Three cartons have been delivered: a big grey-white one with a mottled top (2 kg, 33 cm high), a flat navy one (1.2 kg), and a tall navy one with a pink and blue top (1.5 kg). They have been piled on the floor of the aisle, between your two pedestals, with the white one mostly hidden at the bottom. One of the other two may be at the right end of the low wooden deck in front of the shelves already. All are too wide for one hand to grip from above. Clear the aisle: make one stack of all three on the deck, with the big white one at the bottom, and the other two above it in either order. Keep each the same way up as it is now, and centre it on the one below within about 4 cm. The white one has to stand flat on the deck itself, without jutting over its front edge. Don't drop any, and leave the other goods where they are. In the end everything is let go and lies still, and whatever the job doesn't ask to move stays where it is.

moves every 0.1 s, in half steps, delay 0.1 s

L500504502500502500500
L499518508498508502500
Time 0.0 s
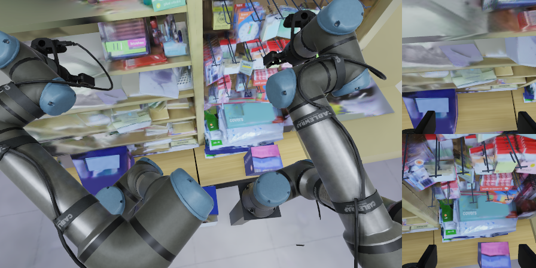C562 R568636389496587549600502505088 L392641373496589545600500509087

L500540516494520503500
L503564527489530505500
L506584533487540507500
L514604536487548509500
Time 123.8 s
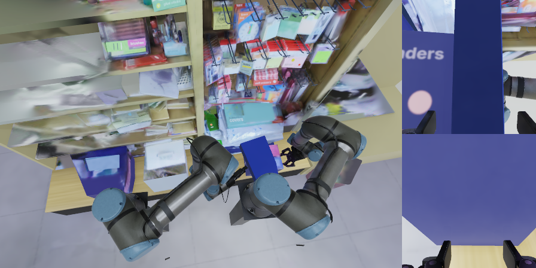C562 R636866385427568496493499600060 L570829360583496556499400496087

L516496516500506500500
L520496520500508498500
L522496521500508498500
L523496525500510500500
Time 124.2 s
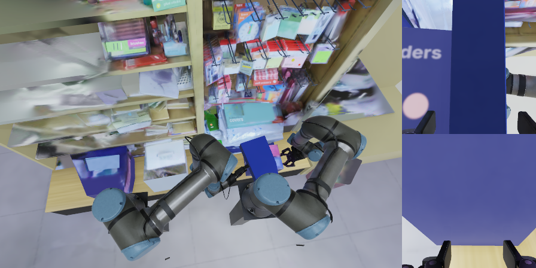C562 R636866385427568496493499600060 L573829363585496552498400496087

L524500521500510502500
L520496520500506500500
L520496518500506500500
L520496520500508500500
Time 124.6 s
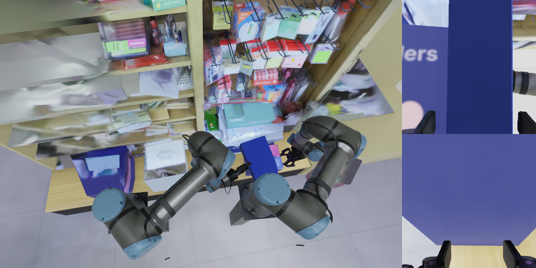C562 R636866385427568496493499600060 L577829366588496548498400496087

L522496521502508500500
L518494520502506500500
L515496514500504500500
L511498511500506500500
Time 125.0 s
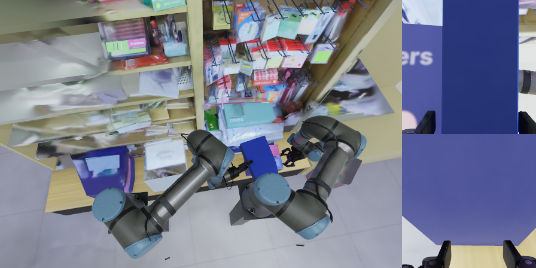C562 R636866385427568496493499600060 L581828369590497544498400495087

L509496509
L505498509
L502500504
hold
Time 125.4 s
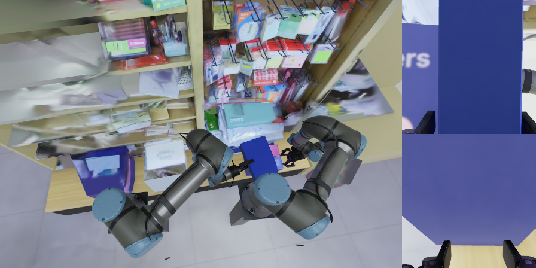C562 R636866385427568496493499600060 L582828370591496541498400495087

L500500502500500500460
L500500502500500500460
L500500500500500500460
L500500500500500500460
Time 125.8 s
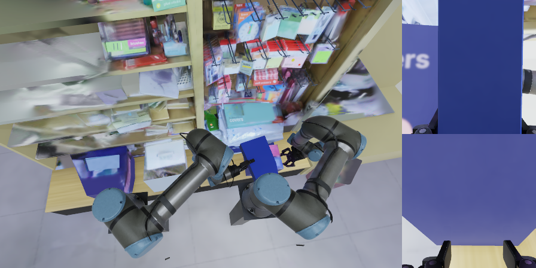C562 R636866385427568496493499600060 L582828371591496541498400495068

L500500500500500500460
L500500500500500500460
L500500500500500500460
hold
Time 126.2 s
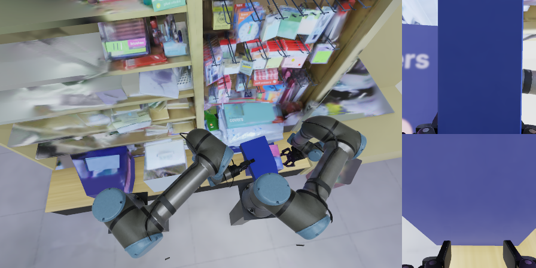C562 R636866385427568496493499600060 L582828371591496541498400495066

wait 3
L500498500
L498496500
L498490500500500496490
L498484500503500492490
L500472502505500490490
L500468500505500494490
L500472502
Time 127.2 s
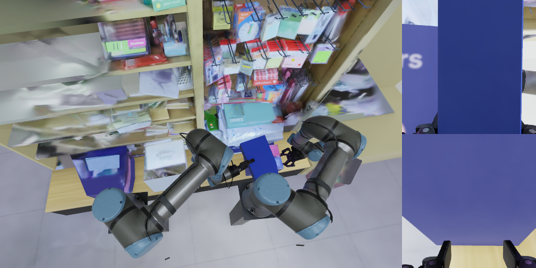C562 R636866385427568496493499600060 L582826370591493541495400494066

L504464504503500494490
L502464502503500494490
L502464502503500494490
L504468504
